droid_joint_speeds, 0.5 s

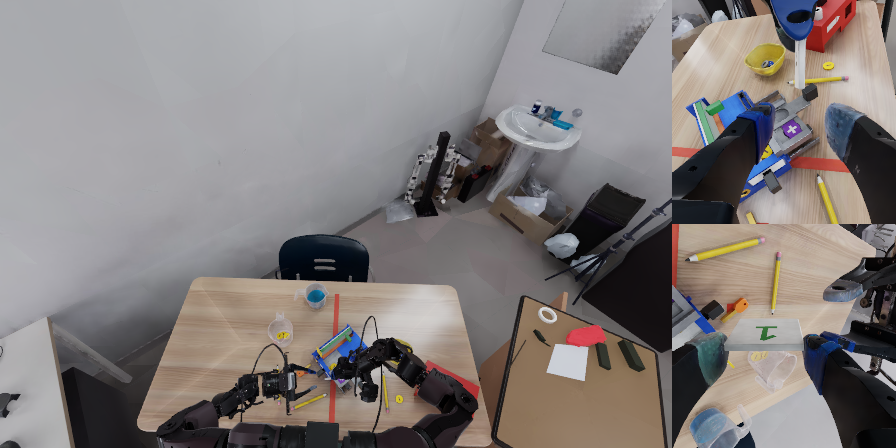R joints 55 48 -70 104 -68 17 70, 220 -18 219, -18 66 -73, -29 67 68, 45. L joints -17 -66 54 102 -15 -27 -31, 208 55 215, 23 -94 -25, -96 -17 -23, 31. Camera -66 -15 1238, 67 3 -74, 5 -100 1

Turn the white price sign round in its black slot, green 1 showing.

[0.00, 0.00, 0.00, 0.00, -0.01, 0.00, 0.01, 1.00, -0.03, 0.20, 0.03, -0.04, 0.01, 0.03, 0.13, 0.65]
